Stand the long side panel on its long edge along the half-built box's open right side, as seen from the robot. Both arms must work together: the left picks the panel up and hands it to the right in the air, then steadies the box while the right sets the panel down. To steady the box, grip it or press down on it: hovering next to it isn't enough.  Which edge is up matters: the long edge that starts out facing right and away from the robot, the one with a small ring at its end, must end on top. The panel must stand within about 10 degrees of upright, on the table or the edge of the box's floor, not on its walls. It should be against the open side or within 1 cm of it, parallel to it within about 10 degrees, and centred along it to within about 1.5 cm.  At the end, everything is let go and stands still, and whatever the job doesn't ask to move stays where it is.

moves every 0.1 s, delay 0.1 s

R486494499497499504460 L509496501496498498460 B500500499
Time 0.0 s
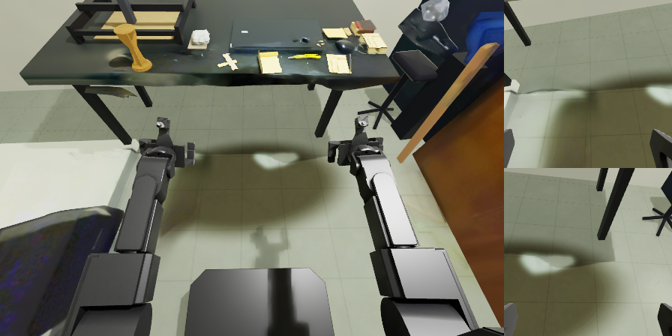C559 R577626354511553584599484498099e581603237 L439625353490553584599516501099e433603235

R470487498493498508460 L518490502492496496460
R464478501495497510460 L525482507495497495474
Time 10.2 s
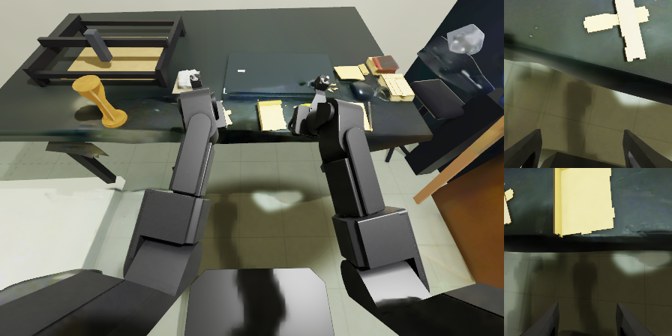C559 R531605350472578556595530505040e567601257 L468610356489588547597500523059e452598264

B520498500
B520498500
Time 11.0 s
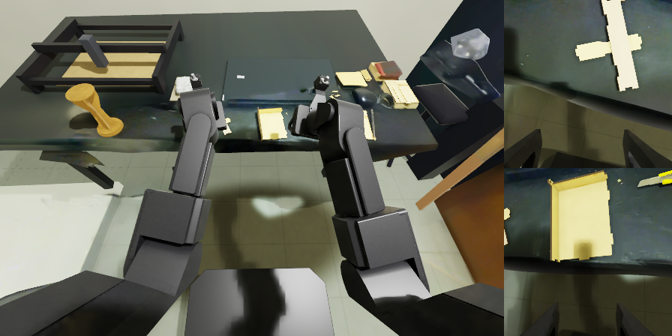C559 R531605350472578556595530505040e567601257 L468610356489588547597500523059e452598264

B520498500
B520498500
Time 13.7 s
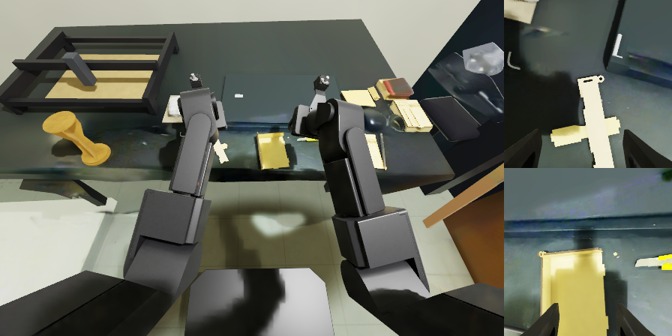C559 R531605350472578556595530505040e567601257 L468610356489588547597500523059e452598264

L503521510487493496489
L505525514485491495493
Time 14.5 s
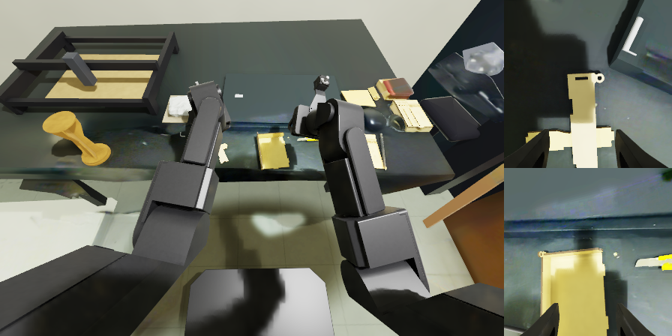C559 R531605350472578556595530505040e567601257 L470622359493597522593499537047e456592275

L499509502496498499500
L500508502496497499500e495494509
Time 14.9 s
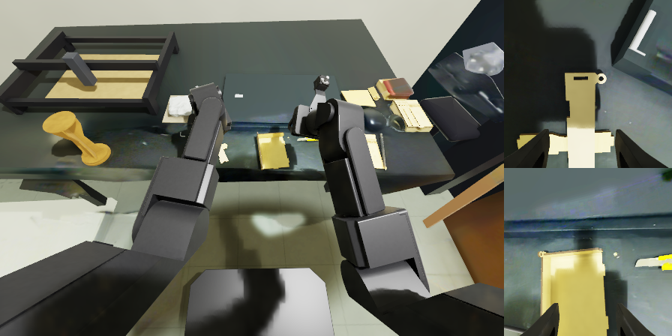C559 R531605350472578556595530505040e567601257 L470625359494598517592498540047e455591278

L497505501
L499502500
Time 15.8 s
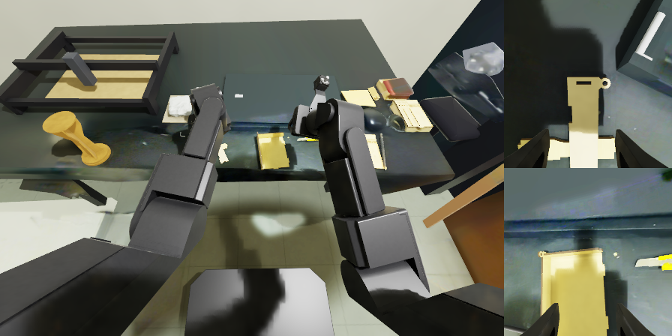C559 R531605350472578556595530505040e567601257 L469627360493599515591500540047e455590279

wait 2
L500508501
L500514502
L500516499
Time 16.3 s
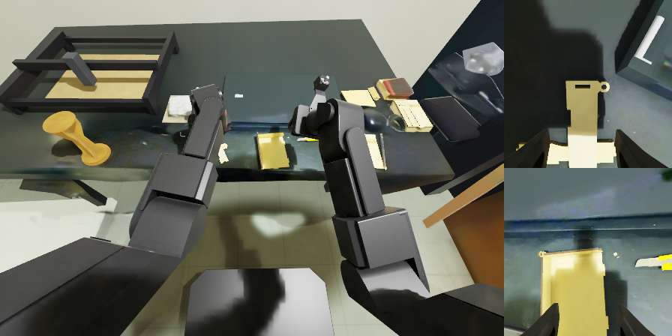C559 R531605350472578556595530505040e567601257 L469628360493598516592500540047e455590279

Re512498504 L501514498
Re514497505 L503510499e495499501
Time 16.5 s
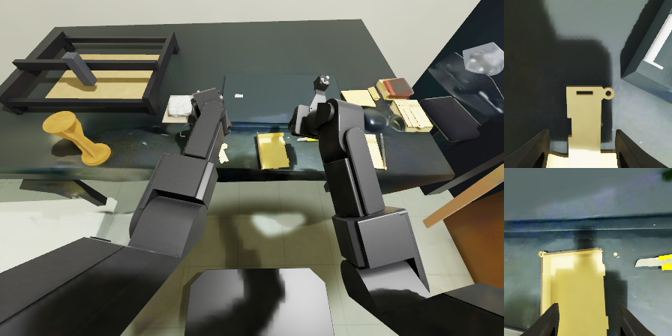C559 R530605350472578556595531505040e568601257 L469631361492598516592501540047e455590279

R503500501 L503509498e494499502
R502499501 L497504500500501502466
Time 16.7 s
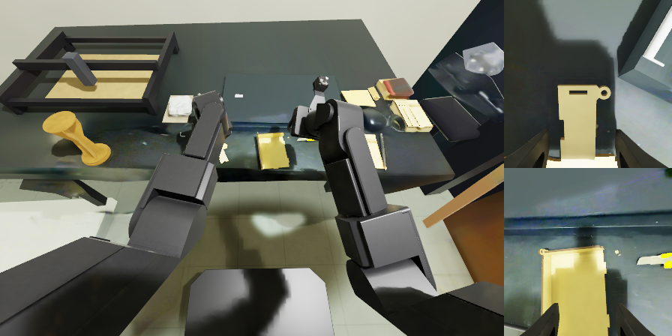C559 R531605350472579555595530505040e570601258 L470633360495599515591499541047e454590279

L498500500500500500466
L500500500500500500479
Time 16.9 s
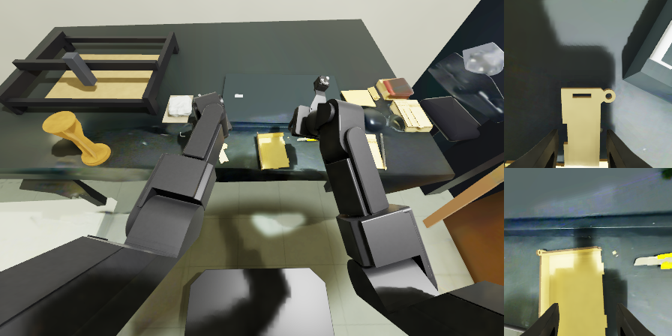C559 R531605350472579555595530505040e570601258 L469633360493599515591500540029e453590279

L500500500500500500491
L500500500500500500491
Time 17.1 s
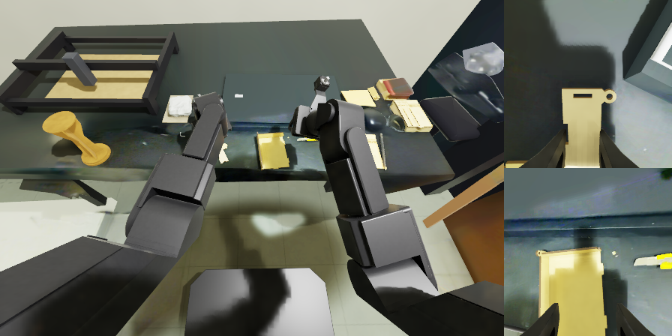C559 R531605350472579555595530505040e570601258 L469633360494599515591500541023e453590279

L500500500500500500491
L500491500
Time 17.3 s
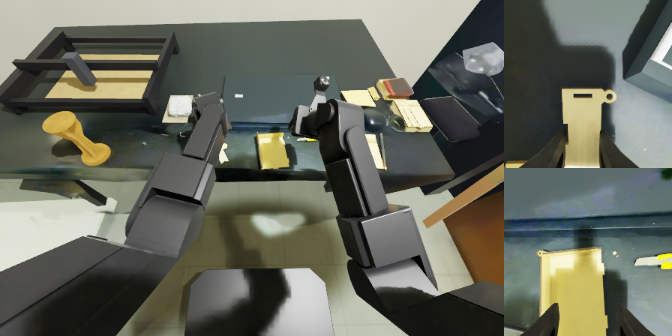C559 R531605350472578556595530505040e570601258 L469633360494599515591500541023e453590279

L500482501
R494499499500500501500 L502474504504503493490
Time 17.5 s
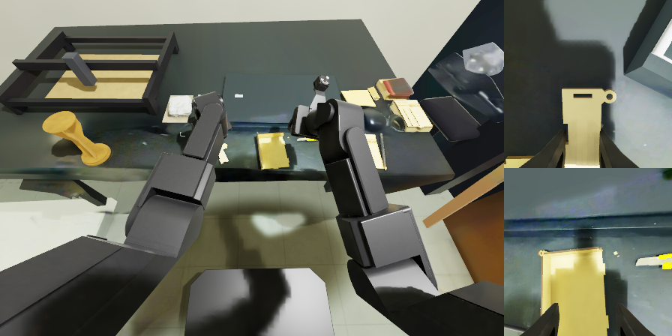C559 R531605350472578556595530505040e570601258 L470632359494599513591500541023e453590279

R488498499500499503500e503498505 L504469506507506486490
R482496498500498504500e502498507 L505470504507505483490e481503494
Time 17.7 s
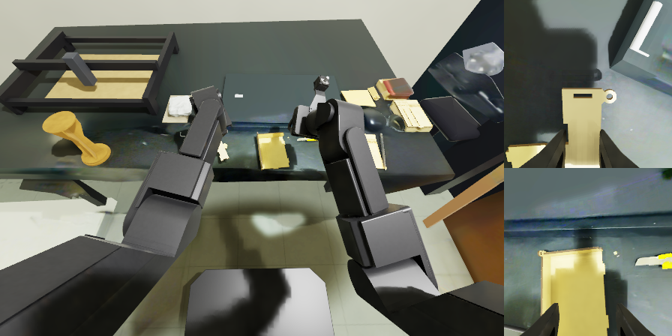C559 R530605350471578555595532505040e570600258 L471627360501599515593493536023e451589280

R484496499 L506476501506504482490e482503494
R486496499500499502500 L510482500505505485490
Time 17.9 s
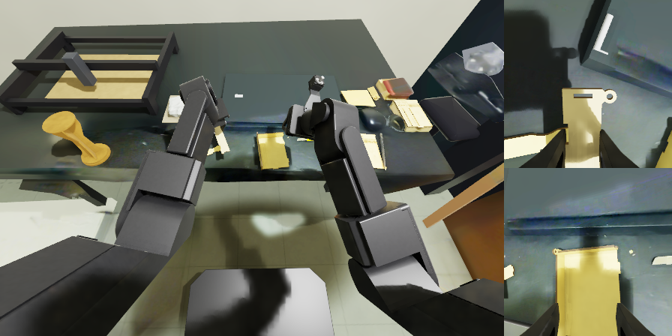C559 R526604350469577555594534506040e571600260 L473621362515597520592479533023e448589279

R483497498500499503500 L519484499505506483490
R480497498500499504500e496499506 L526488499504506481490
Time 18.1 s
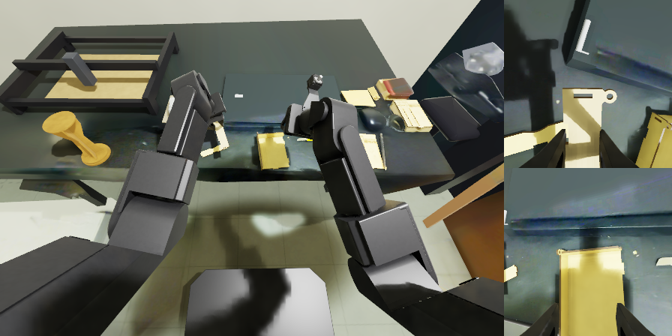C559 R525603350468577555594534506040e570600260 L475616363526594522591468527023e446589279

R478496498500498504500e498498507 L531490500504505481490e499502497
R482496498500497502500 L538494499503506482490e500501499
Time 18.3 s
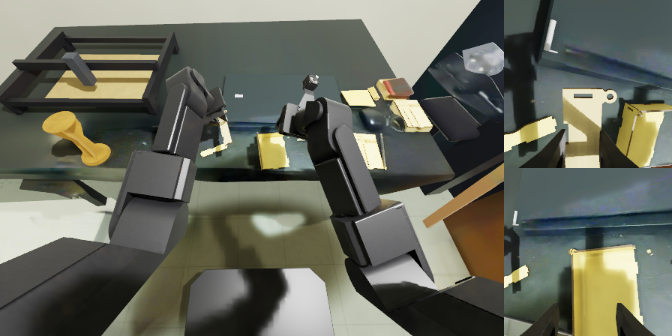C559 R520603349465576555592538507040e569600261 L481613364541588524586454522023e446589279

R488497499500499502500 L530496499503506489490
R488499498 L522498500502504490490
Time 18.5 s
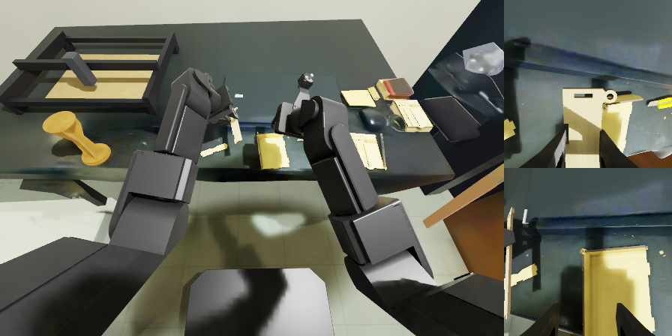C559 R518602349464576554592538508040e569599262 L488611364551582525582445516023e446589279

R487499498499499503500e501498506 L522500501501503491490
R489499499e504497507 L522500501500502492490e498497504
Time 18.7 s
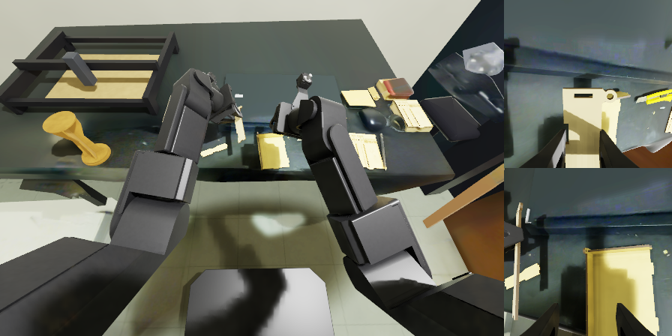C559 R516602349462575554591540508040e568599263 L491610365556579525579440513023e447589279

R494499500 L520500501500501493490e494496505
R499500501 L510501501502502499490
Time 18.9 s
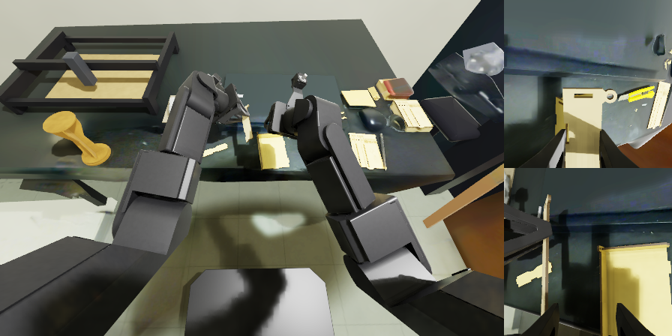C559 R514601348460575553590542509040e569598264 L497609365563574524574434512023e447589279

R497502499 L507501501501501497490
R497501500500499500500 L508501500500501497490
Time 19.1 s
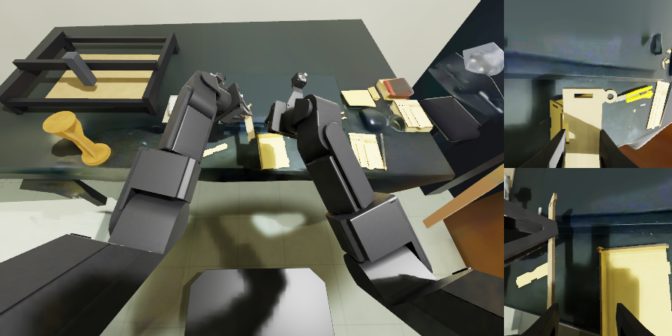C559 R513601348461575553591542509040e569598264 L498609365563573525573433510024e446588280

R497501500e507497505 L509501500499501497490e494496504
R497501500e508497506 L511499501500501496490e493495505
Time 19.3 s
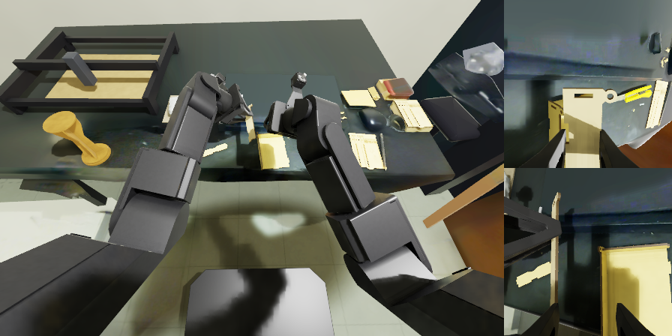C559 R513601348460575553590542509040e569598265 L499609365566571524571431510024e446588280

R499501500 L505501502501502500490
R499501500500500501500 L502501501
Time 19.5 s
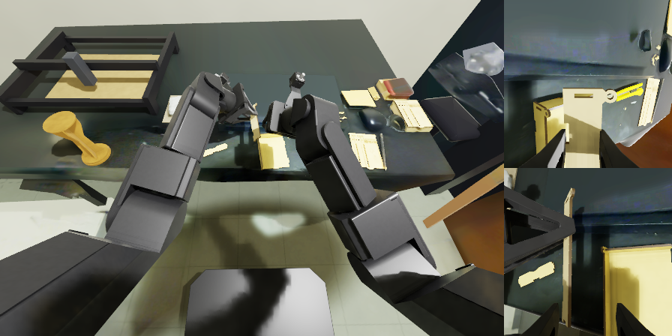C559 R512601348460575553590542509040e570597266 L502609366567570524570429508024e445587281

R498501499 L502502500
L502500500
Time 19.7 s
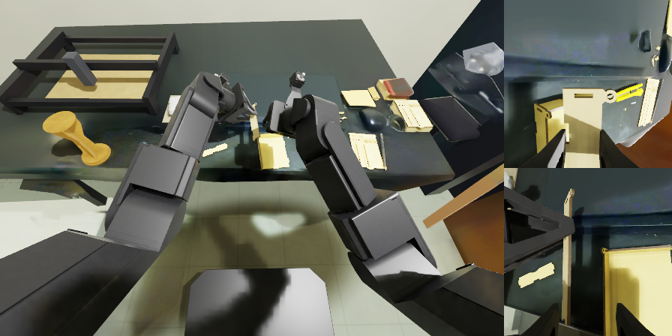C559 R512601349460574554590542510040e571597266 L502609366567570524570429509024e445587282

L502500500
L502500499
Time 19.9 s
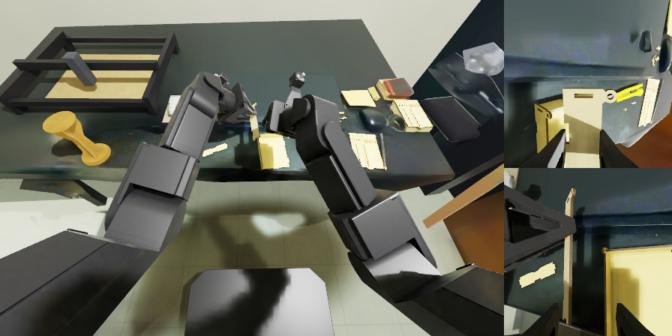C559 R512601349460574553590542510040e571597266 L502609366567570524570429509024e445587282

L502500499
L502500499
L502500499
L502500499
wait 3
R493506503499500506490
R486511507498500513490
R483517509496500517494
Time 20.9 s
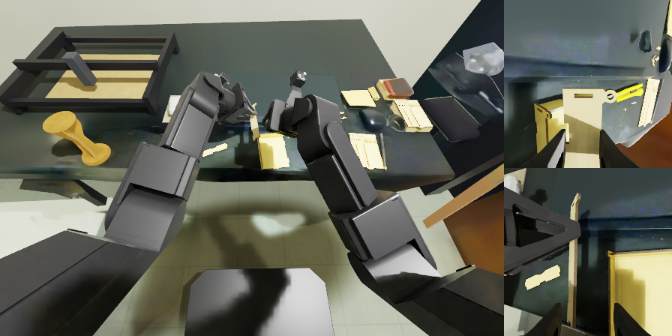C559 R511600350455570555587548511033e570598265 L502609366567570524570429509024e445587282

R484523509494500516500
R488524510494500515500 Le491497502
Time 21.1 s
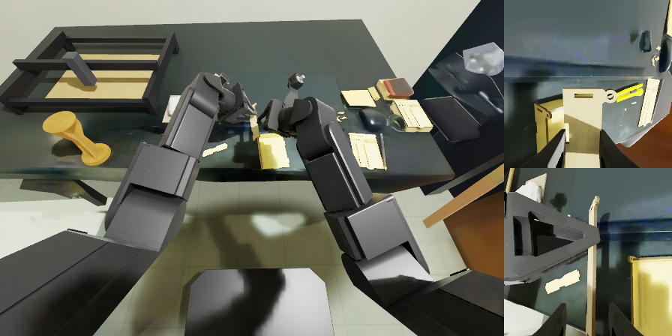C559 R507601351445565553580559512029e567599263 L502609366567570524570429509024e445587282

R487522510494500516500 Le490496503
R491520507495501509500e499500502 L494502502501500503490
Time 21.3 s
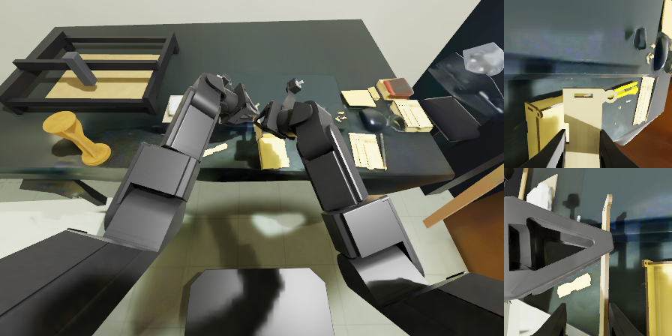C559 R504604353438559551573568511029e565600262 L503609365569569523569428509024e444587282

R492517504496500502500e502498506 L496497504
R494511501 L499496503
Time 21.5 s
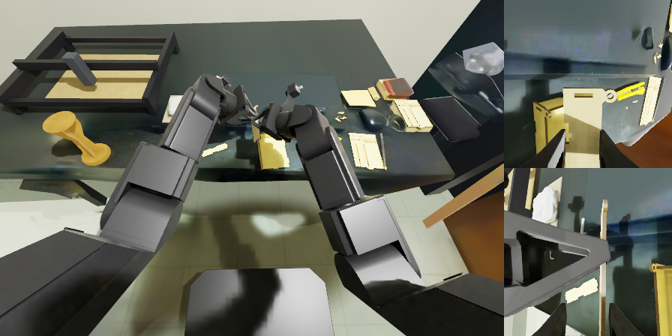C559 R502606354434556551568573508030e564600262 L502610365567570523570430508024e443586282

R500507503 L500498501
R500504503500500499470
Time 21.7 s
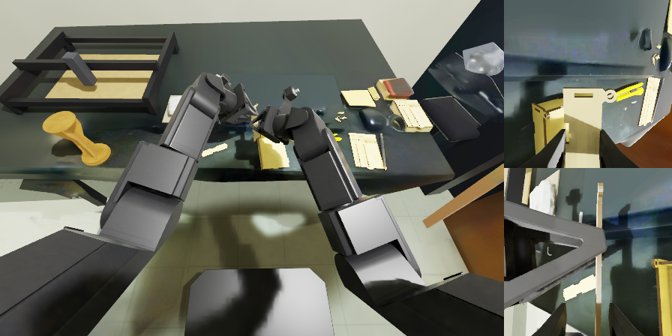C559 R501608354434557550569572508030e564600262 L502609366567570523570429508024e443586282

R500503503500500499470
R500503501499500499484
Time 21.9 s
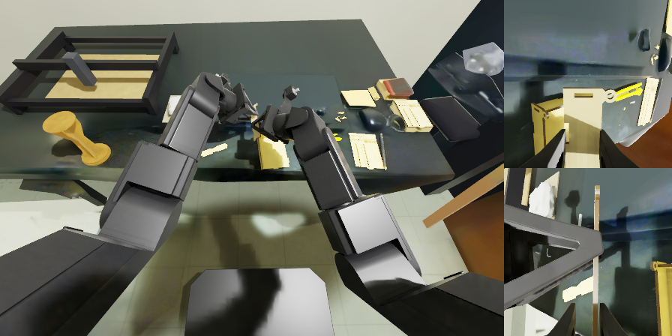C559 R502608355435557550569572508009e565599263 L502609366568570524570429508024e443586282

R498500500
R498500500 L501501499
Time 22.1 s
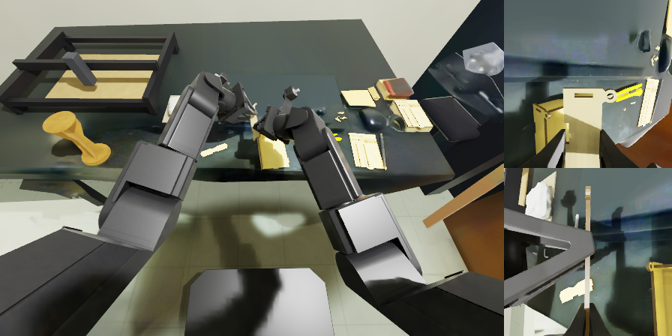C559 R502609355435557550569572507002e565599263 L502609366567570524570429509024e443586282

L502501499
L502501499500500500523
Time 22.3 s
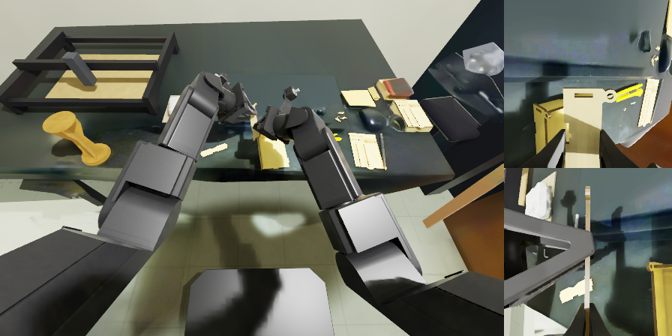C559 R502609355435558550569572507002e565599263 L502609366567570524570429509024e442586283

L502501499500500500523
L501501500500500499517
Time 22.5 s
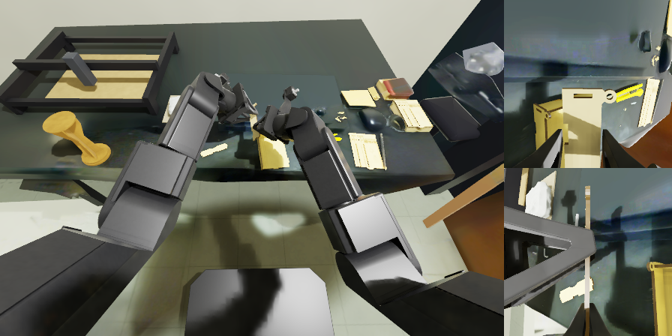C559 R502609355435558550569572508002e565599263 L502609366567570524570429508036e442586283

hold
hold
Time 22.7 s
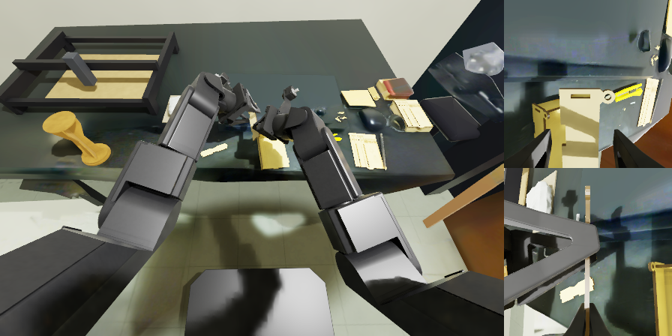C559 R502609355435558550570571508002e565599263 L502609366568570524570429508045e442586283

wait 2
R505500499 L493496497
R509500498 L487489495
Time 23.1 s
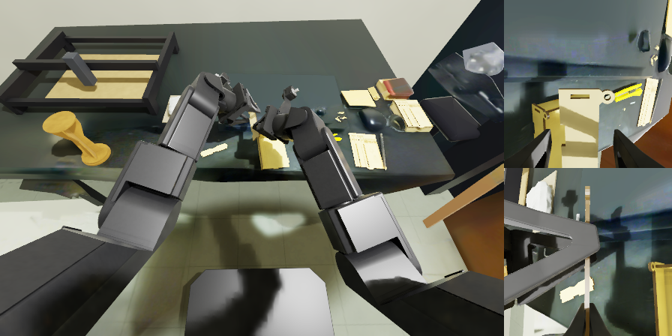C559 R502609355435558550570571508002e565599263 L502609366568570524570429508045e442586283

R522500494501500493499 L490490495501500505485e485495502
R536501491502501486499 L494499496500499509485e487493506
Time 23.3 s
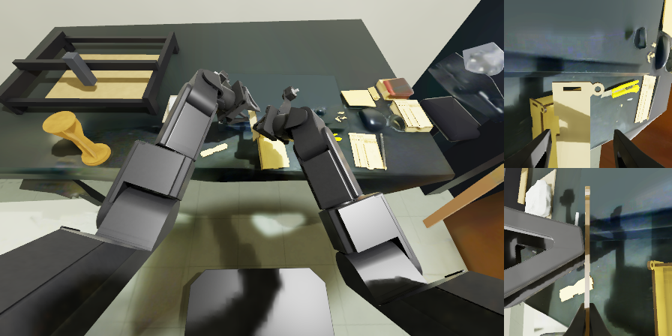C559 R503609354436559549570571507002e566599263 L501606365567570524570429509042e441585283

R529497493504500488499 L500503495500502508491
R521498490503499488499e523497497 L505498497501502508500
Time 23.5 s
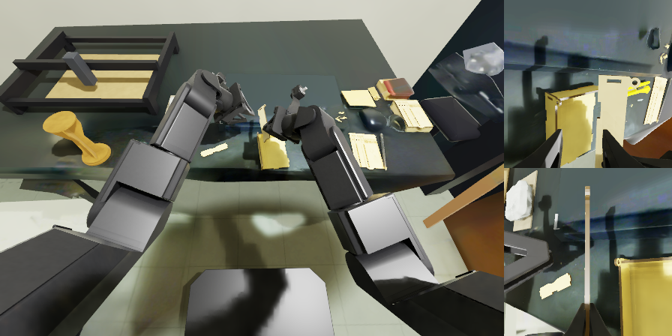C559 R511609354443564551577563507002e570599263 L499608363563574523574434511029e439585283

R523502488502499484499 L505499497501501510500
R527501487504499481499 L509502494501502511500
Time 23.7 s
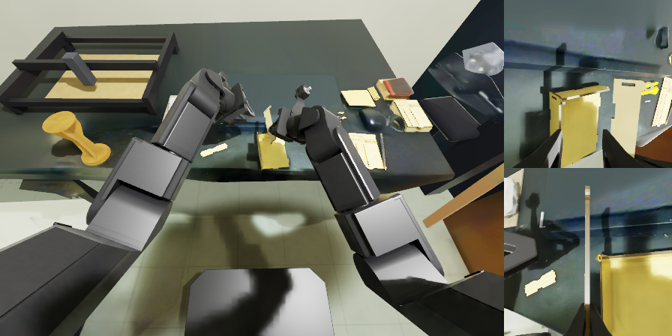C559 R514610352448569551583556508002e574598263 L499609363558578523578439511029e439584284

R530502490504500481499 L508505493500501511500e499491510
R520505489503499482499 L511508491500502510500e500491510
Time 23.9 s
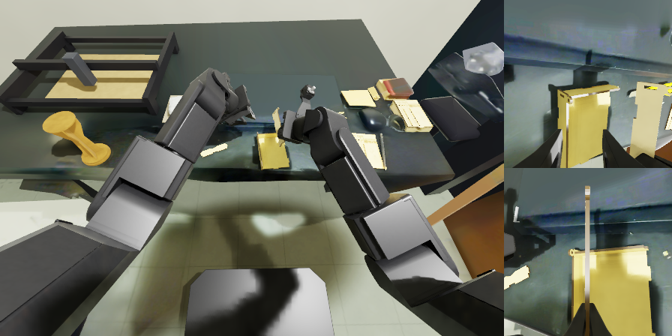C559 R521611351459575553590543508002e579597263 L500610362551583522583445512029e439583285

R517508491503499481499 L510509492501503512500
R513509492503498482499 L504513493500501512500
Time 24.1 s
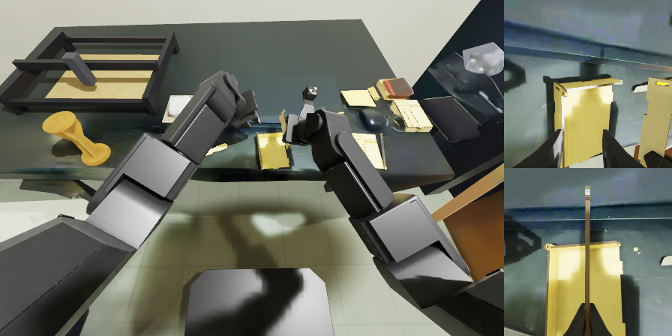C559 R526613350470579554595530509002e582596263 L502612359546586521587451511029e439581287

R510509494503499485499 L507513492499501509500
R507506495502499489499 L507510494499501507500
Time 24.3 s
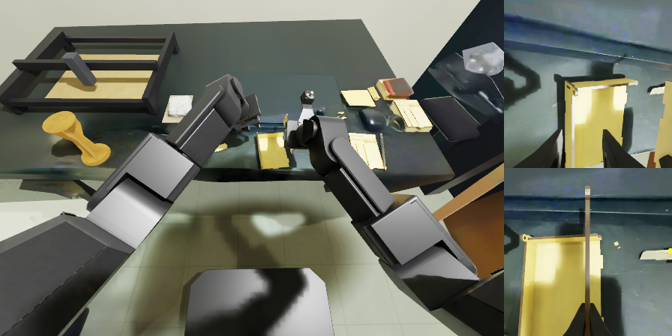C559 R529615348480581555598518510002e584595264 L502615358539590521590458511029e440581288

R504507496501499492499 L509509495499501505500e504494507
R504508499501500494499 L507507496500501505500e502494508
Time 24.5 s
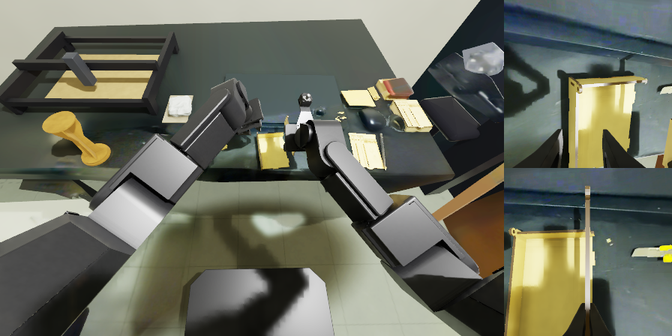C559 R529616347484581556599512511002e585595264 L503617357535591520592462511029e441580288

R504509499500500495499 L503506498500501505500
R504510499500500494499 L502506499500500504500
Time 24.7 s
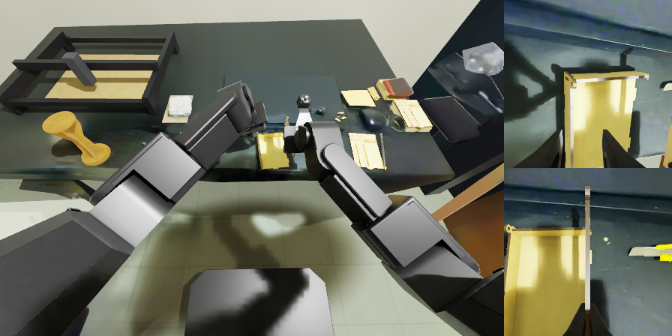C559 R529617347487581557599508511002e585594264 L505619355533592519593465511029e441580289

R504510499500500494499 L502507499500500504500
R504510499500500495499 L505506497500501504500
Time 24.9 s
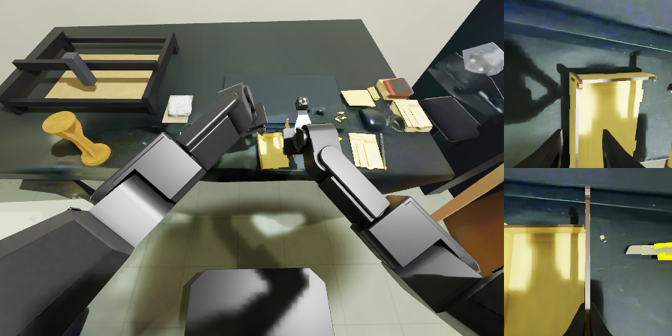C559 R530618347490582557599505511002e585594264 L504620355530593520594467511029e442579289

R504508499500500496499 L506505497500501503500
R503505499 L504503499
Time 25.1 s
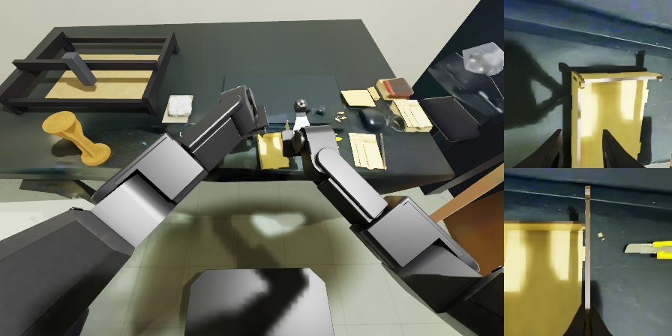C559 R530620347492582557599502511002e585594264 L505621355528594519595469511029e442579290

R503504499 L503501500e500495505
R503503500 L502501500e499495505
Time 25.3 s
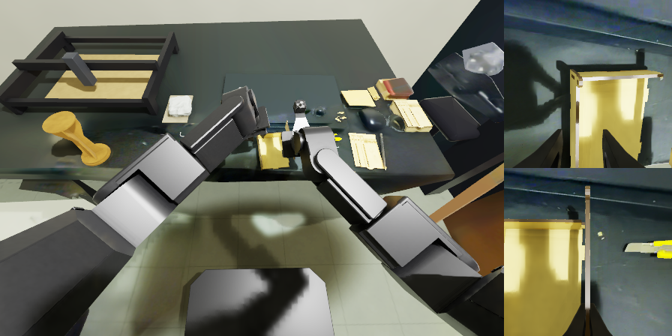C559 R530620347492582557599501511002e585594264 L505622354528594519595470511029e443579290

R503503500
R503502500 L497499503
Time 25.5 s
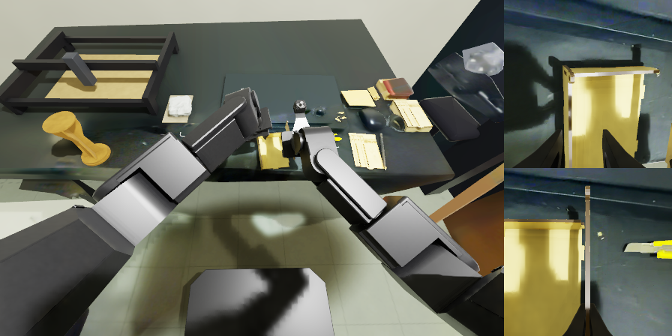C559 R530620347492582557599501511002e585594264 L507622354528594519595469510029e443579291

R503502500 L497499503
R503502500 L497499503
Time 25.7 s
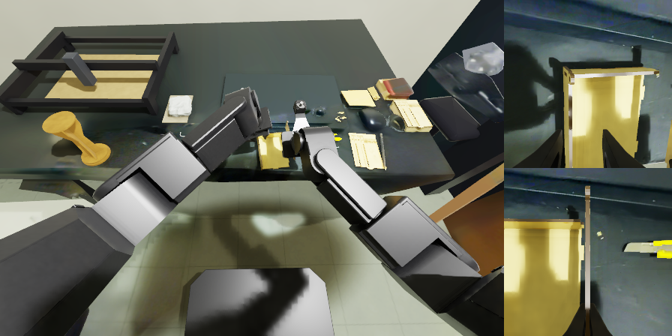C559 R530621347493582557599501511002e585594264 L507621354528594519595470510029e443578291

R502502499 L497500502
L498502500
